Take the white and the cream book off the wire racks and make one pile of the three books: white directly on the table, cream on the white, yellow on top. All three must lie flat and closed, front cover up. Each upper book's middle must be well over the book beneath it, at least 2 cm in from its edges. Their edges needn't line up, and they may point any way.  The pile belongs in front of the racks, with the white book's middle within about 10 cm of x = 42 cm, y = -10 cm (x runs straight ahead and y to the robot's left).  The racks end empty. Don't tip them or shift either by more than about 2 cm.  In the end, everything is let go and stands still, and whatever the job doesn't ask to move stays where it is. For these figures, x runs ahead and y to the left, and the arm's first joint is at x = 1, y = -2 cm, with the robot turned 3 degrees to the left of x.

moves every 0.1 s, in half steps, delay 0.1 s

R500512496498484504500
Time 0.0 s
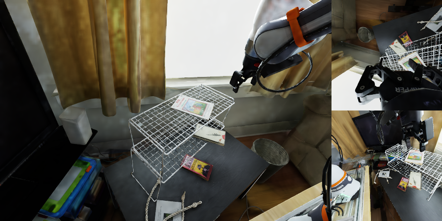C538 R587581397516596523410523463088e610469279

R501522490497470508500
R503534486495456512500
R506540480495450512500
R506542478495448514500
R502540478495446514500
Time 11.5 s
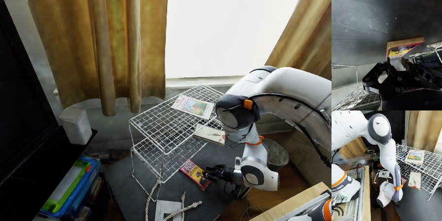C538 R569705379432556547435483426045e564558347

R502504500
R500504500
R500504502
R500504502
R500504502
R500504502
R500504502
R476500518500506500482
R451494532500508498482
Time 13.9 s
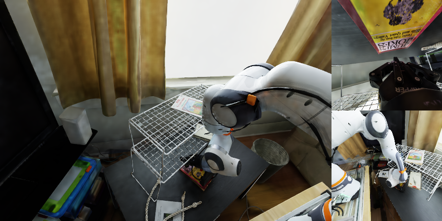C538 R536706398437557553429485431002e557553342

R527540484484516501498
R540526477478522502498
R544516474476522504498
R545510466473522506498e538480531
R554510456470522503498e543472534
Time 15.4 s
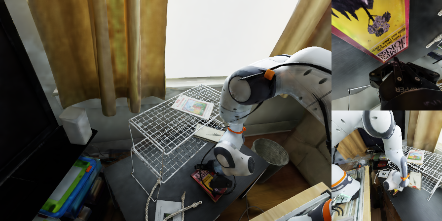C538 R560711386453577543412458478002e574546353

R545508438470522499498
R545508438470520499498e539488517
R543510437474516500498e539492515
R543510437478514498498
R541510437484510499498
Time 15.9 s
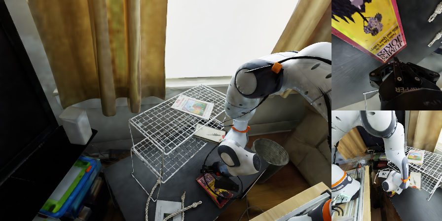C538 R568711380458583536410456494002e579543355

R537510437488508499498
R535510437490504499498
R533510439492504499498
R535510439494502499498
R537510439
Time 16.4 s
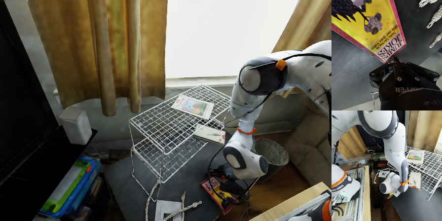C538 R574711374459585534410457500002e582542357

R528510450
R521508460
R508486475
R503462484
R499440490
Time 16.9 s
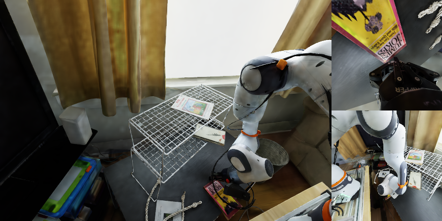C538 R577710370460585533410457501002e583540357

R496420498
R494410503
R492404503
R494428499
R495452494
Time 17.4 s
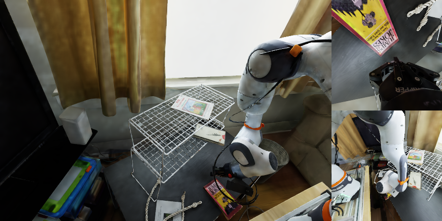C538 R576698372460585534410457499002e584531355

R497474490
R497490486
R497496488
R497496490
R495496494
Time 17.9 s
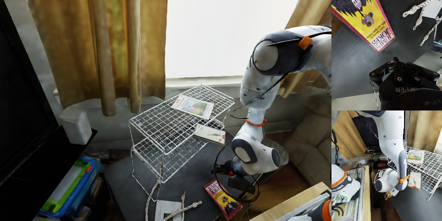C538 R577695371460585533409458500002e584526354

R494496498
R494496499
R494496501
R496498502
hold
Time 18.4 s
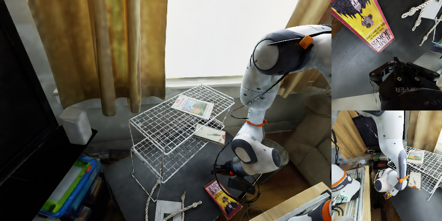C538 R576695370459585533410457500002e584525354

hold
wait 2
R500456498506484501498
R502410496510470501498
R504368496514458499498
R508340499520452498498
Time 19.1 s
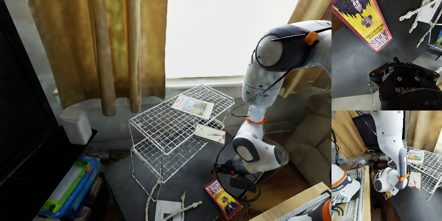C538 R575690369456585530410456492002e585521352

R506328499522450498498
R504326494520450496498
R500328498520450496498
R496330502521452494498
R491332511519456494498
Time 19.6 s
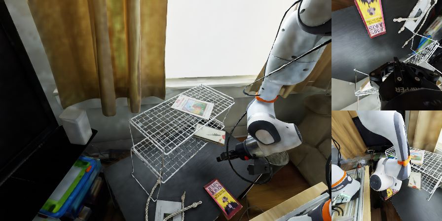C538 R575662370447582524418458461002e591497338

R486332519516460495498
R480334528514464495498
R477334534512466495498
R473338540512470495498
R470342542512470495498
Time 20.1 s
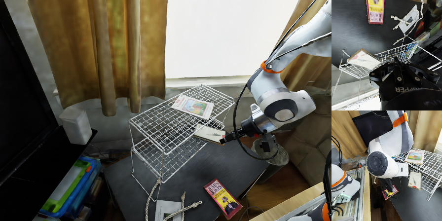C538 R571631375444581514432464436002e601477313

R464358541512470495498
R462372541513470493498
R455396538512466495514
R445414539512464495510
R432438542512460495517
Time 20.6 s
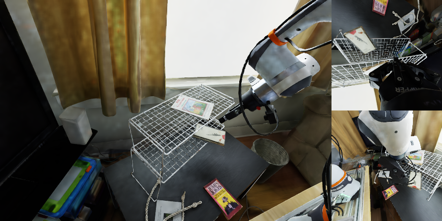C538 R565608381445583509447473420014e607471296

R424458546512456495508
R416478547513452493520
R414492549513450493512
R411504551513448491522
R411512553515448491512
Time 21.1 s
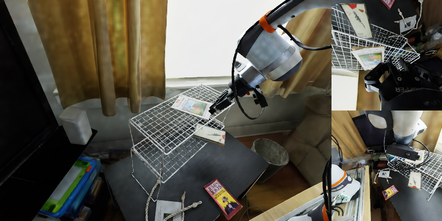C538 R553601386447585502468482407034e605471296

R409514555515446491523
R409514555515446493513
R409514555515444493523
R409514555515444493515
R409516557513446493522
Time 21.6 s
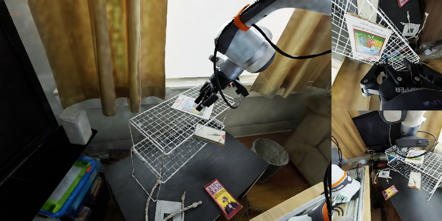C538 R538601391453588495498493400061e599474305

R409518559513448493515
R414528569510458495512
R426534574506468497500
R440538569504476498500
R452540566500482500500
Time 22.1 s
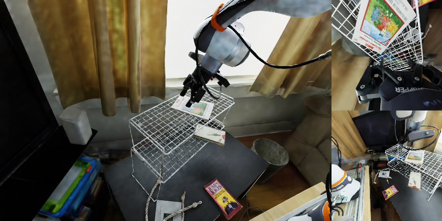C538 R525603401459591490522500403084e591480315

R459538559500488500500
R466532551500490500500
R470528546500492500500
R473524538498492500500
R475522534498492502500
